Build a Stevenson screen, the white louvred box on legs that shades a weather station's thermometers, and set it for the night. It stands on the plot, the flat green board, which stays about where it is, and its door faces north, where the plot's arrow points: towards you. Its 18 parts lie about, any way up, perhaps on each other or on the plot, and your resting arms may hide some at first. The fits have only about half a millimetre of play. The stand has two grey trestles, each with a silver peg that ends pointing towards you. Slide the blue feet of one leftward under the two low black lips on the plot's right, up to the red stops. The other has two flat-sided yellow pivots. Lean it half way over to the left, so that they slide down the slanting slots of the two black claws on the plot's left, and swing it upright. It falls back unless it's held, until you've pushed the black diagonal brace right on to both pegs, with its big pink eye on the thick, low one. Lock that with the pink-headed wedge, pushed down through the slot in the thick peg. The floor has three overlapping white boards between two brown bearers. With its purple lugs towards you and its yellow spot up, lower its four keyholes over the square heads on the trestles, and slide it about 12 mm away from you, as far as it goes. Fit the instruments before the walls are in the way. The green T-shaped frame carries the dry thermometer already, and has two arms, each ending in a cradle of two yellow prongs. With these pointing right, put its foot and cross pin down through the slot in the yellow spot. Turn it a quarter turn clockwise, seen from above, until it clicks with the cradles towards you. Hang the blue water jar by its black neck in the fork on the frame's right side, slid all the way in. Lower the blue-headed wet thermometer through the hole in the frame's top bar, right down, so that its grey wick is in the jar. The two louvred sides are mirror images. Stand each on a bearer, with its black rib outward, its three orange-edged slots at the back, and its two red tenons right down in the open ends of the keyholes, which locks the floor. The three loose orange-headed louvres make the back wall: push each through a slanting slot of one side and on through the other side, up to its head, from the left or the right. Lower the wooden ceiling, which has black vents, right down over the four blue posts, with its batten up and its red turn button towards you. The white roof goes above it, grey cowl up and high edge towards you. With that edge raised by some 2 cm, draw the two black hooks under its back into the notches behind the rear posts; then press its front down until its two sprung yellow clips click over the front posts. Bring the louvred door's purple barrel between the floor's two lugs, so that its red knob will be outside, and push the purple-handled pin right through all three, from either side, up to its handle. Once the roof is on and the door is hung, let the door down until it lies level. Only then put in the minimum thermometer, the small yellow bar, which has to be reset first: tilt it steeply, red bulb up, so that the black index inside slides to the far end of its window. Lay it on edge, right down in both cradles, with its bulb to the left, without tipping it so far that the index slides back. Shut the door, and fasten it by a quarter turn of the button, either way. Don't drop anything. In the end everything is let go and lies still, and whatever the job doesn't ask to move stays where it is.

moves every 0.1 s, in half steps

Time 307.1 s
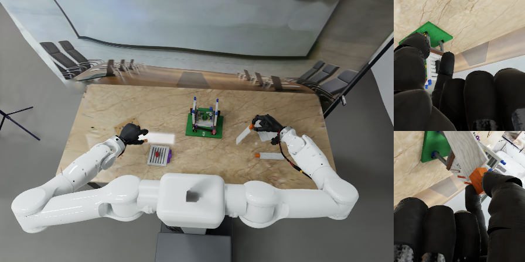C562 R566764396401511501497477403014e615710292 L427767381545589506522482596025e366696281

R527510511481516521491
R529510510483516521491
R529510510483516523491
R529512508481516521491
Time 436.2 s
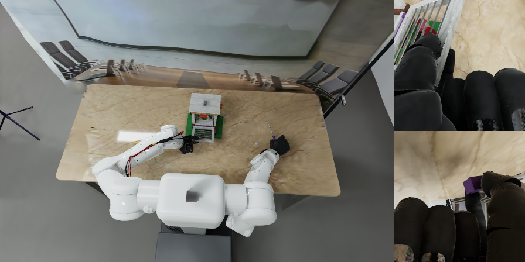C562 R606811398486551585403509479012e543775282 L495793392577521560498595470007e397750330

R449490511500462500493
R448490509500462500493
R448490509500462500493
R447490511498462500493
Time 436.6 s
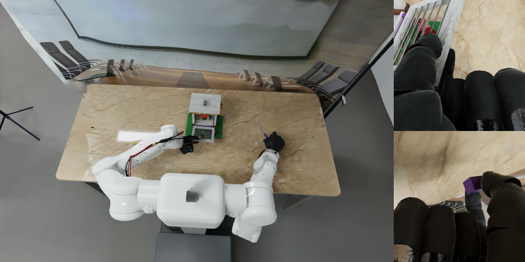C562 R595809400463550578412508453012e549774277 L495793392577521560498595470007e397750330

R449490511498462500493
R449490511500462500493
R449490511500462500493
R447492511500462500493
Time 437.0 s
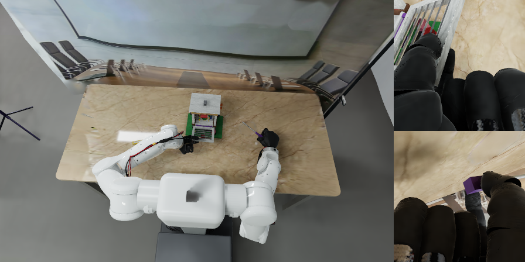C562 R584806403442550565429508430012e556773276 L495793392577521560498595470007e397750330

R449492513500464500493
R449490515500464500493
R449488517500462500493
R449488515500462500493
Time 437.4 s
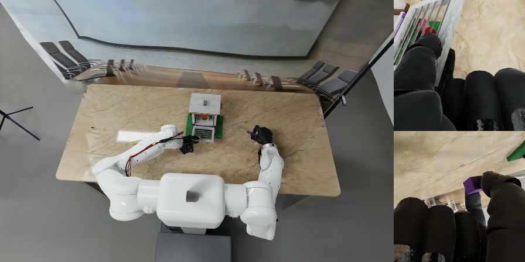C562 R572804406427550546451508413012e564772279 L495793392577521560498595470007e397750330

R449488517500462500493
R449490517500462502493
R453490517500466500493
R459492512500472500493
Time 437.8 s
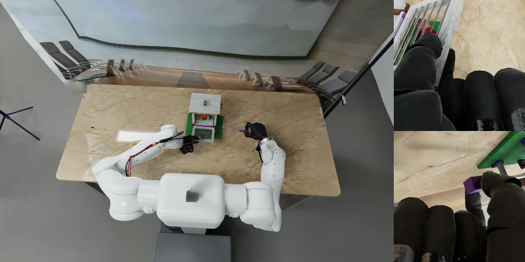C562 R562802408417549526474508404012e570770286 L495793392577521560498595470007e397750330

R468492510500480500493
R476496507500488500493e513494515
R478498505500494500493
R480500503500496500493
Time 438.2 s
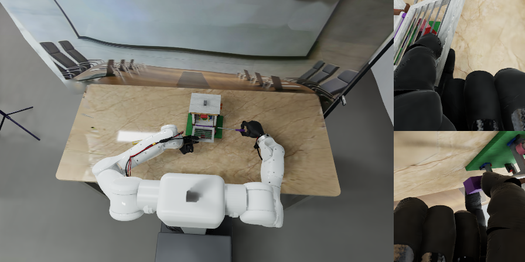C562 R557802410415549519482508402012e572770289 L495793392577521560498595470007e397750330

R482498503
R482496505500496500493
R482496503
R484496503502496500493
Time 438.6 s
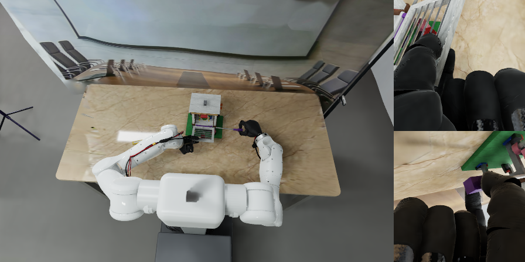C562 R554801410415549517484508402012e571770290 L495793392577521560498595470007e397750330

R484498503
R490498503
R496500502
hold
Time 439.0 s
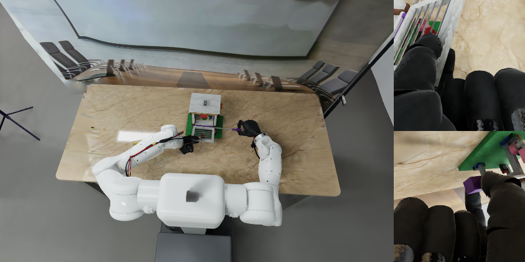C562 R553801410414549517485508401012e571770290 L495793392577521560498595470007e397750330

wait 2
R494498502496498502493
R492500502492496502493
R490500503
R488500503
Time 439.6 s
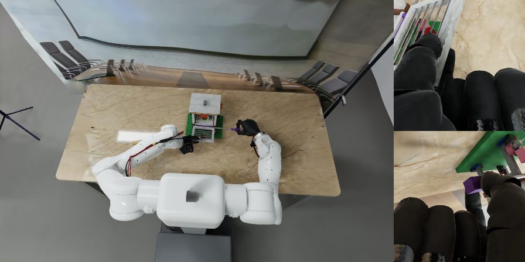C562 R551801411414549514487505401012e571770292 L495793392577521560498595470007e397750330

R490500501
R490498501
R492498500
R490500499
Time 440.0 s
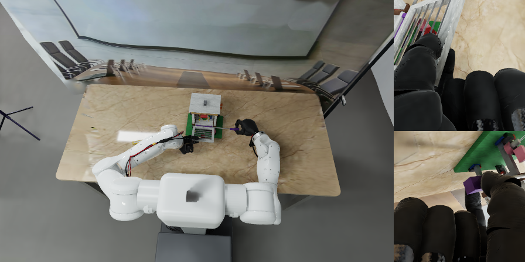C562 R549801411414548514487505401012e570770292 L495793392577521560498595470007e397750330

R490502499
R490502499
R490502499
R490502499
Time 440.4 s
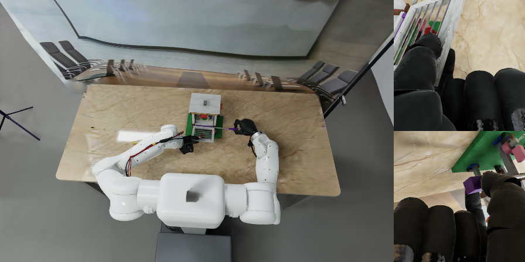C562 R548801411414549514487505401012e569770292 L495793392577521560498595470007e397750330

R490502499
R490500499
R488500499
R482502499
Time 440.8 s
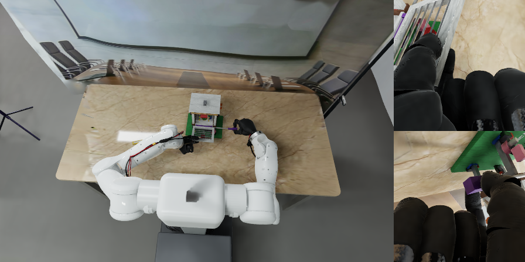C562 R547801412414549515486505401011e569771292 L495793392577521560498595470007e397750330

R480502499
R500500500500500500494
R500500500
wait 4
L500500498
hold
Le494492506
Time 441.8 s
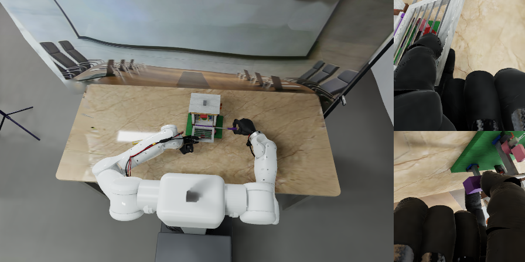C562 R546801412414549515486505401011e568771292 L495793392577521560498595470007e397750330

Le496492506
hold
hold
hold
R496500500
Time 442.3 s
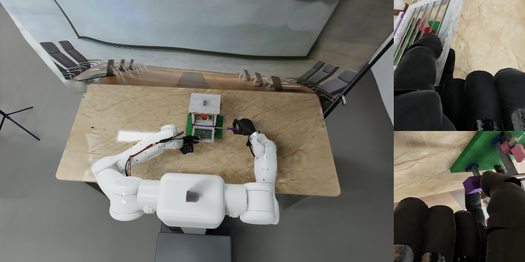C562 R546801412414549514486505401011e568771292 L495793392577521560498595470007e397749330

R492500500
R490500503
R492500502
R492498502
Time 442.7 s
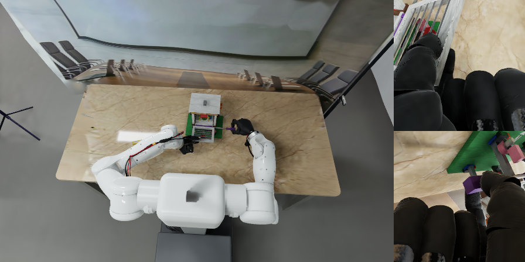C562 R543801412414549514487505401011e567771292 L495793392577521560498595470007e397749330

R492498502
R492500502
R494500502
hold
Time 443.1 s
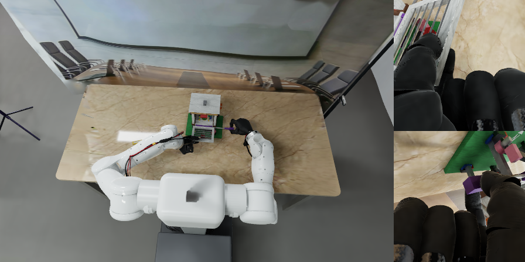C562 R542801412414549514487505401011e567771292 L495793392577521560498595470007e397749330

hold
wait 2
L500498498500500500514
L502498496500500500505
L504498494
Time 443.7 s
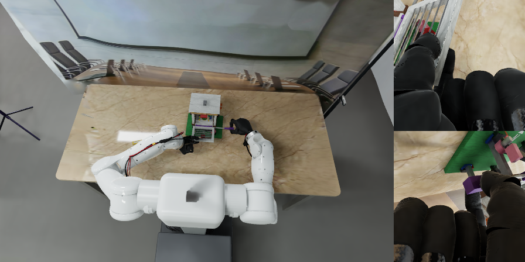C562 R542801412414549514486505401011e566771292 L495793392577520560498595470009e396749330

L502500494500500500505
L502500496500500500507e494488508
L500502496e494488508
hold
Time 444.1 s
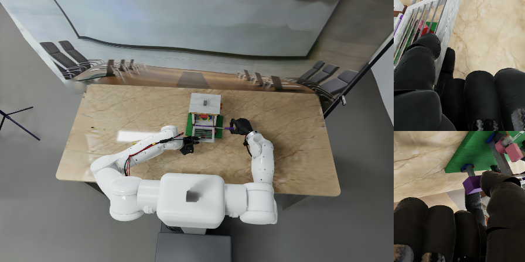C562 R542801412414549514486505401011e566771292 L495793391577520560498595470008e396748331

hold
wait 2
R500500498496502500494
R498500496492504500494
R498500496492502500494
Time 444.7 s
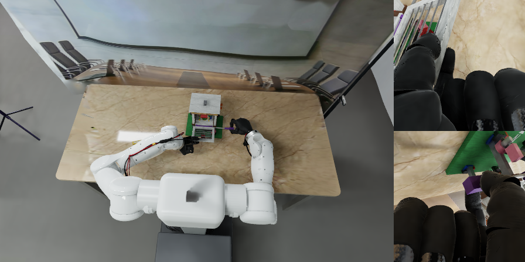C562 R542801412414550514485502401011e566771292 L495793391577520560498595470008e396748331

R498500496492502500494
R492500498
R486500501
R484500501
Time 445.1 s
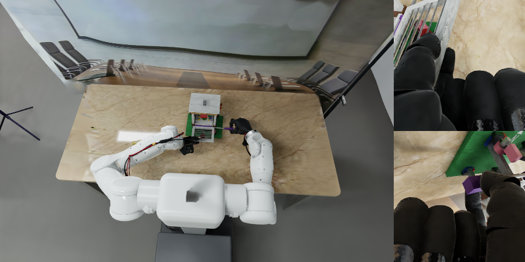C562 R541801412414550514483499401011e565772292 L495793391577520560498595470008e396748331

R482500499
R482500499
R480500499
R482502499
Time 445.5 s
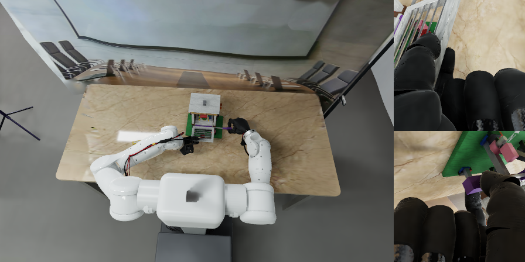C562 R538801412414550514483499401011e564772292 L495793391577520560498595470008e396748331

R482502501
R482502501
R480500501
R480500501
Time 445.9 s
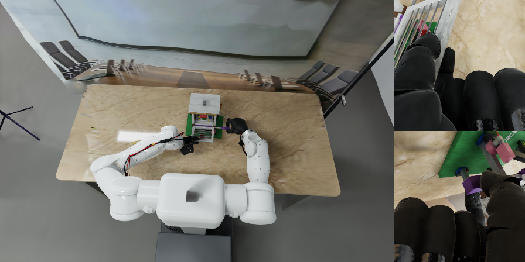C562 R536801413414550514483499401010e563772292 L495793391577520560498595470008e396748331

R482500499
R482500501
R482500501
R482500501
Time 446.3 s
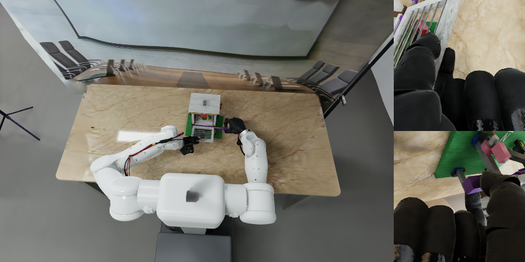C562 R533801413414550514483498401010e562773292 L495793391577520560498595470008e396748331

R482500501
R480500501
R482500501
R482500501
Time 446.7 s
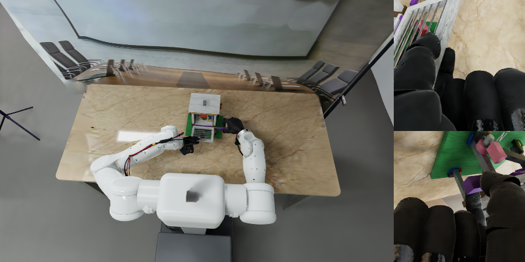C562 R530801413414550514483498401010e561773293 L495793391577520560498595470008e396748331

R482500501
R484500501
R486500501
R486500501
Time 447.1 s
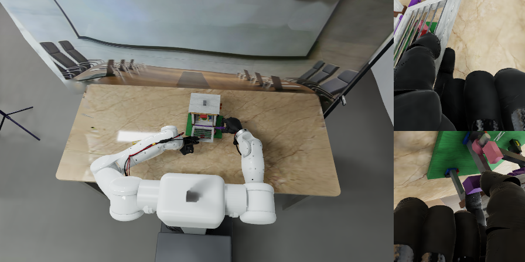C562 R528801414414550514483499401010e560773293 L495793391577520560498595470008e396748331

R486500501
R486500501
R484500501
R482500501
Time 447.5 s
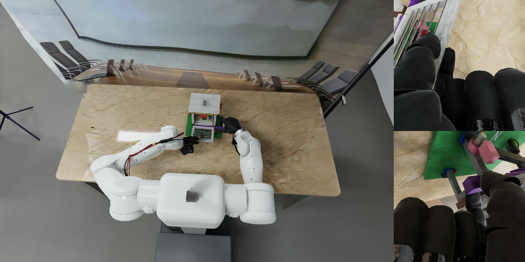C562 R526801414414550514483499401010e559773293 L495793391577520560498595470008e396748331

R484500501
R486500501
R486500501
R500500500
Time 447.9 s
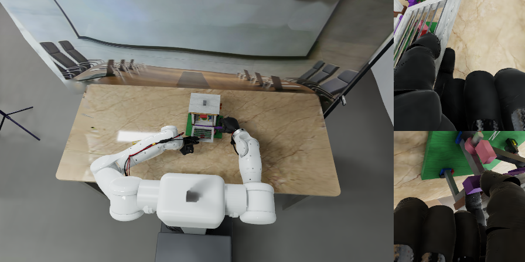C562 R525801414414550514483499401010e558773293 L495793391577520560498595470008e396748331

R500500500
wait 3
R496500500
R494500500
R492500500
R490500501
R488500501
R500500500
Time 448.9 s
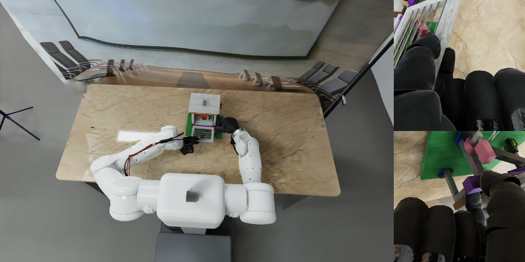C562 R525801414414550514483499401010e558773293 L495793391577520560498595470008e396748331

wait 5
R500500498
R496500498
R494500498
R492500498
R490500501
R490500501
R492500500
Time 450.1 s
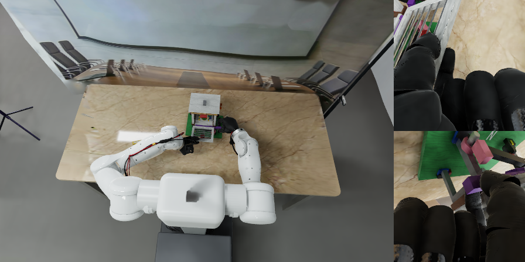C562 R523801414414550513484499401010e558773293 L495793391577520560498595470008e396748331

R494500500
hold
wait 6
R500500498500500500514
R504502498500500500506
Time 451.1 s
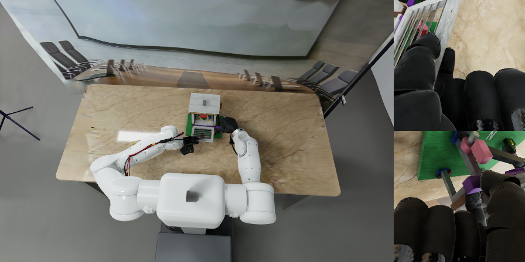C562 R523801414414550513484499401012e558773293 L495793391577520560498595470009e396748331

R506504496500500500513
R510506495500500500510
R510506495500502500505
R508506498
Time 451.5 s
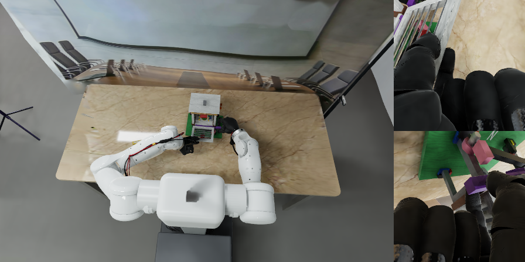C562 R524801414414549514484499401020e558773293 L495793391577520560498595470009e396748331

R504504498
R504504498
R504504498
R504504498
R504504498
R504504498
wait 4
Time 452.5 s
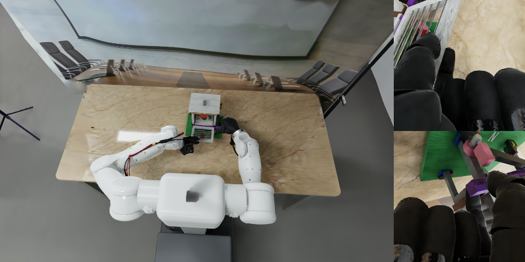C562 R524802414414550514483499401020e558773293 L495793391577520560498595470009e395748331

R518490497 L500510498510500499500
R534480494498498498500 L500518496518500497500
R528484496 L499520486510500497500
R522486499 L499518488508500500500
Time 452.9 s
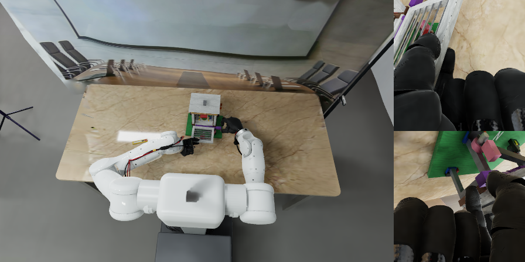C562 R529799413415550513484498401020e561773292 L495795391577513562499598480009e394749328

R520486497 L502514492512500499500
R524484497 L499518490510500499500
R518488497 L499516490506502500500
R508494498 L500516494508502500500
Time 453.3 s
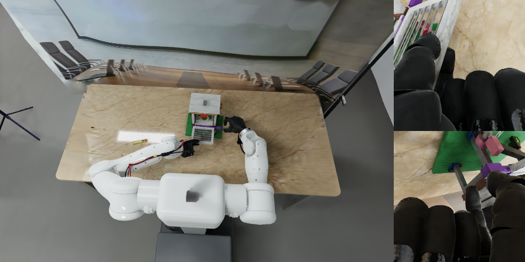C562 R533797412415550513483498401020e562772292 L495797391578507563500599488009e393750326

L500516496512500497500
L498520492512500497500
L496518492508500500500
L498516492504498502505
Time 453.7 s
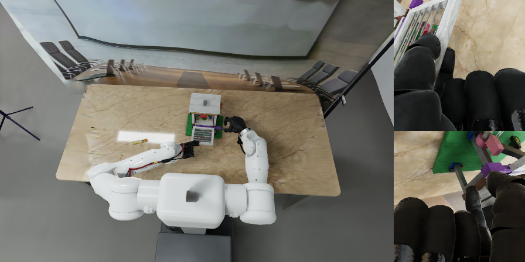C562 R533797412415550513484498401020e562772292 L495799390578501563501600497009e392751324

L500512494504498500505
L502508492502500500509
L502506492500500500508
L502504496
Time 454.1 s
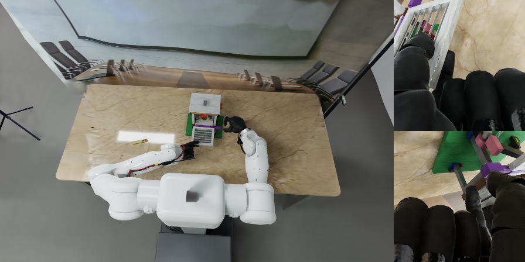C562 R533797412415550513484498401020e562772292 L495800389577500564501600499018e392751323

L502502496
hold
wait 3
L496504470500502502500
L491504442502504504500
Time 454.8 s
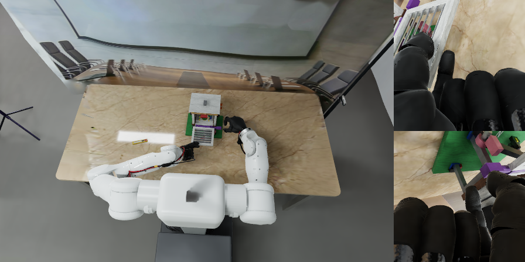C562 R533797412415550513484498401020e562772292 L495800388577500563501600499019e392751322

L481510439505510510500
L473514451507516516500
L468518462509520520500
L468518464511522521500
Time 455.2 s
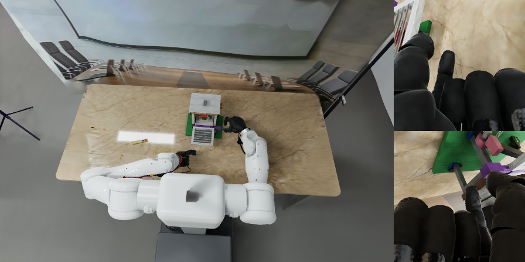C562 R533797412415550513484498401020e562772292 L491802377583504555492600505019e386748318

L464514468511522523500
L460510470511522523500
L455508478511522523500
L451506485509522524500
